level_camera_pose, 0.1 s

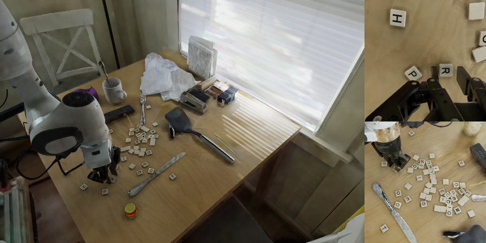R -255 707 453, 0 100 0, 43 0 90, 32. Camera 732, -1 70 71, 100 1 0
R436677363500600500543500590032

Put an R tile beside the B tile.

R437679363500600500542500591032
